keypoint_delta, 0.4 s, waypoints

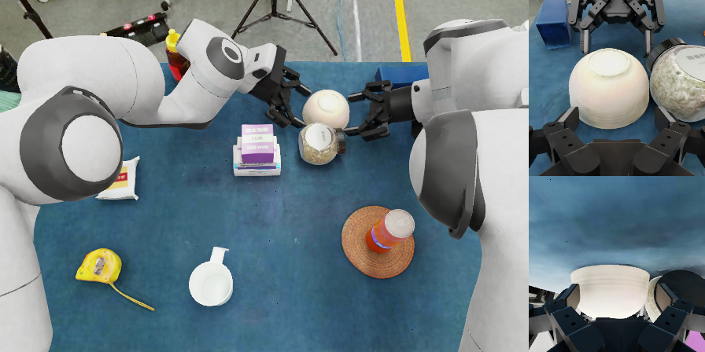R 206 798 483, -80 58 15, -18 0 -98, 85. L 100 804 504, 79 59 -17, -19 -2 -98, 85. Camera 831, 0 93 38, 100 0 0

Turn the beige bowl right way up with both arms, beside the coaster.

R501510512503500506501502497 L502508507503500503501496503
